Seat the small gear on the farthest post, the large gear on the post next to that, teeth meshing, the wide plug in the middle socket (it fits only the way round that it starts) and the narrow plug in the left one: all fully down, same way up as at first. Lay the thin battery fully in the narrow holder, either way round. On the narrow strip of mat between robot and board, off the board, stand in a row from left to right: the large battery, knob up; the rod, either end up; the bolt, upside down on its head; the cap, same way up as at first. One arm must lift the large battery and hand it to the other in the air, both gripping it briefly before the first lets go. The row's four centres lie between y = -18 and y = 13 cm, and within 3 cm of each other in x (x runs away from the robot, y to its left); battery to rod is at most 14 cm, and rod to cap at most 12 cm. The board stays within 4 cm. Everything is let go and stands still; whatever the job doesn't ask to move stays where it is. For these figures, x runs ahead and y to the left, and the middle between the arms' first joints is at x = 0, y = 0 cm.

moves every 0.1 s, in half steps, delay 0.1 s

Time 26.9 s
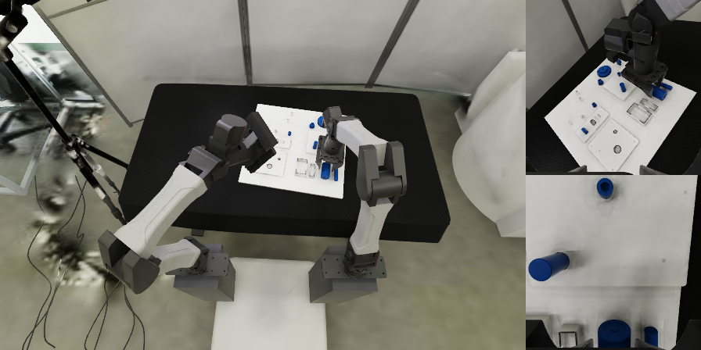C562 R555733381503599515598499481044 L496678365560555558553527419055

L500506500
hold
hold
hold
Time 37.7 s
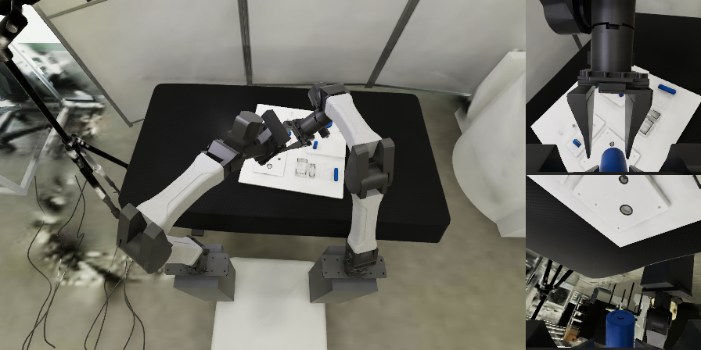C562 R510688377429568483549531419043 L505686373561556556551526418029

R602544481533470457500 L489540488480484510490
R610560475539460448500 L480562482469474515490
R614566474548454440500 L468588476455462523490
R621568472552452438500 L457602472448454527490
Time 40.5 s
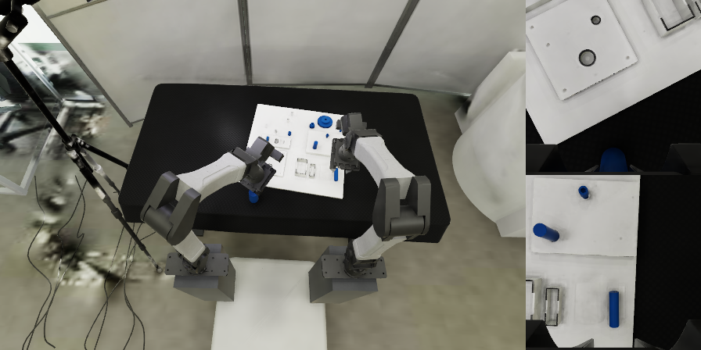C562 R564720371505595532599499486043 L490728356520594527580501439029

L495498504
L497498502
hold
hold
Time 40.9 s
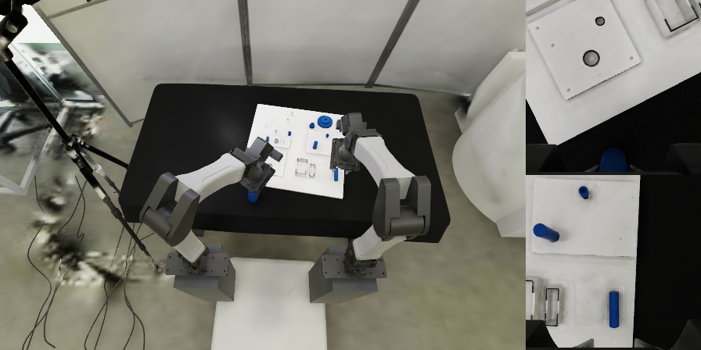C562 R564720371505595532599499486043 L489728356519594529580502440029

hold
hold
R501504502500500500483 L500500500499500498515
R501508504500500500483 L500500500499500498515
R500520507500498500493 L500496497499500498515
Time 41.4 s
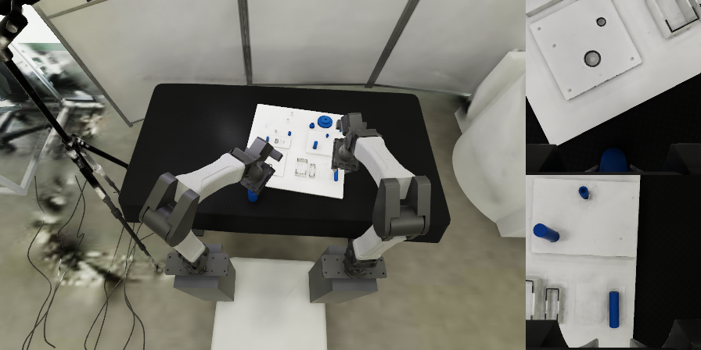C562 R564720371505594532599499486018 L489728357519594529580502440043

R503532510498498501508 L502490496
R502546513 L500476493
R502554516 L497464490
R502554516 L496450491496496495500
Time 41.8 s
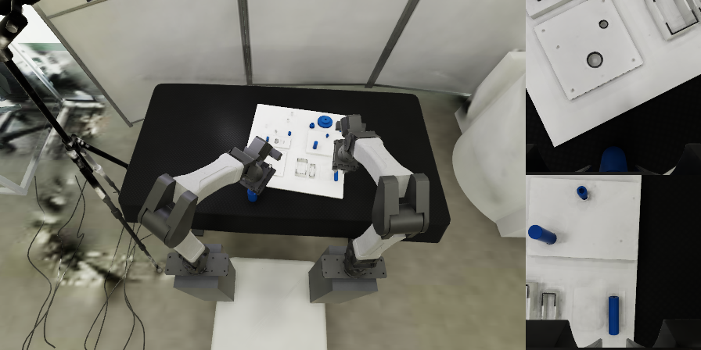C562 R564725373505594532599499486025 L488726356520593530580502441044

R500548517 L498436497495492486500
R500538517 L501434509493482470500
R499534516 L505438514490476455500
R499528513 L512446516485470442500
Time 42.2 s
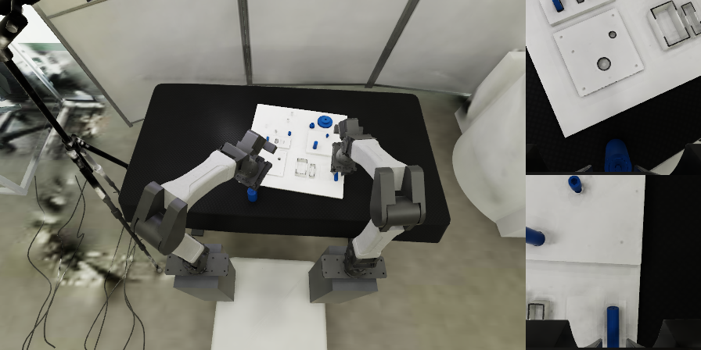C562 R565730374506594532599499486025 L486717358526591532585494448044

R499526508 L520450520482468431500
R499522506 L529452523482466424500
R498520504 L532454524483466418500
R498518501 L535456521482466417500
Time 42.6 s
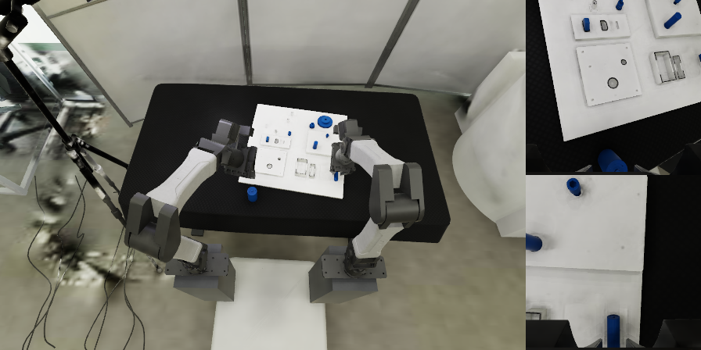C562 R565732376506594534599499486025 L485711364547581536587463468044

R499516498 L536450526484466416500
R498514497 L535444531486466416500
R498514497 L533436535488466415500
R498514497 L530434538490466414500
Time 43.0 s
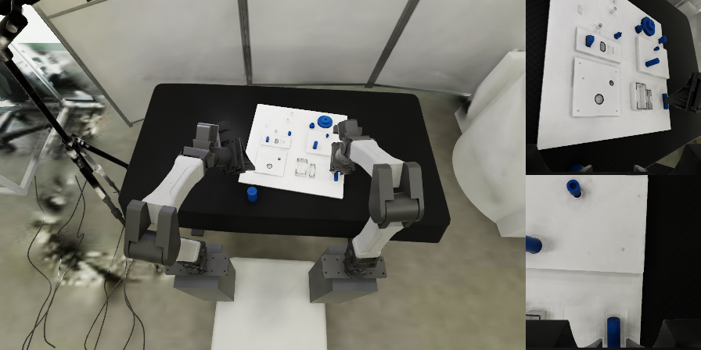C562 R565733376506594534599499486025 L487707368565562543572431491044

R498512497 L528430539492464414500
R499506498 L526426543492464414500
L521420546494462416500
L516414550496464419500
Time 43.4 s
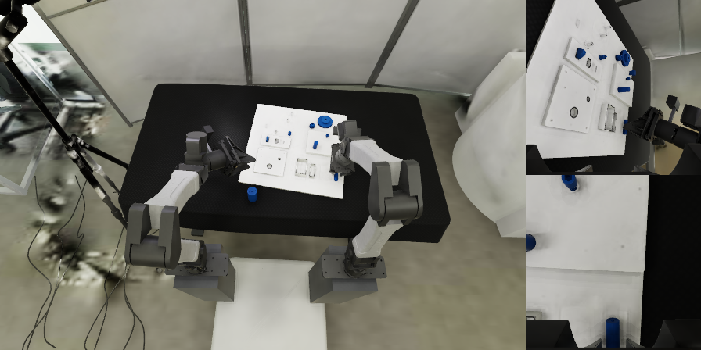C562 R565734376506595532599499486025 L489702372573539556541409510044

L515414551497468424500
L511424546497474438500
L507434544498480452500
L503446535499486468500
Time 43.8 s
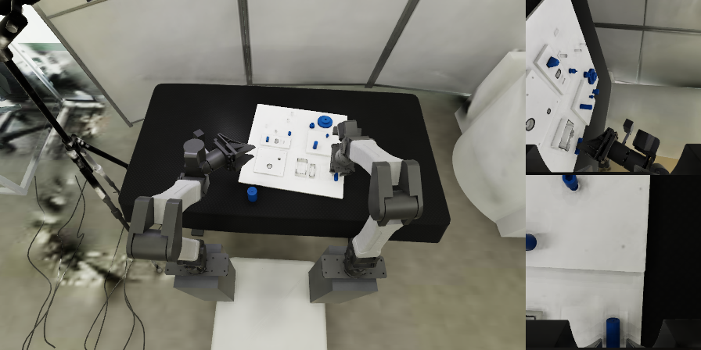C562 R565734376505595532599499486025 L490693379572518567510402515044

L504464526499494481500
L506482518497498490500
L508492514496500495500
L507494513
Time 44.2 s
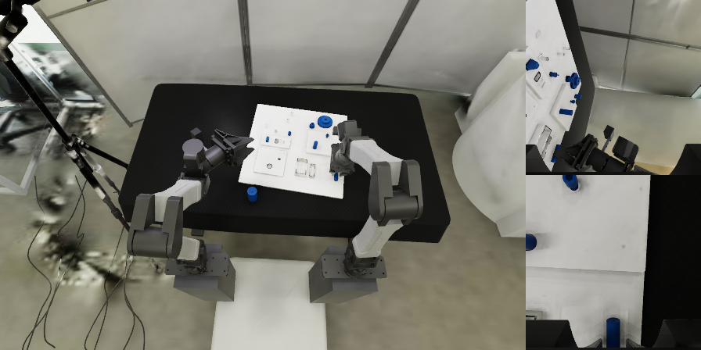C562 R565734376505595532599499486025 L489689380571512569503401515044

L507494513
L507494513
L507494513
L507494510
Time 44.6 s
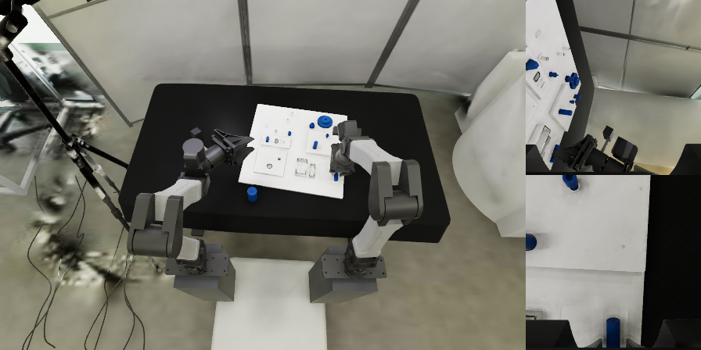C562 R565734376505595532599499486025 L490689381571512569502401515044

L504498505
hold
hold
hold
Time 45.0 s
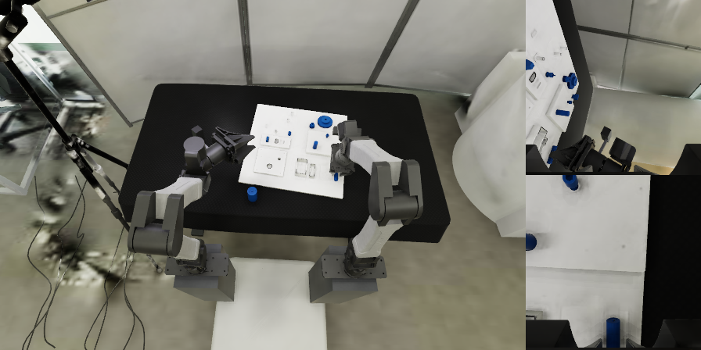C562 R565734376505595532599499486025 L490688382572512569502401516044

hold
hold
R500500500500500500475
R500500500500500500475
R500500500500500500487
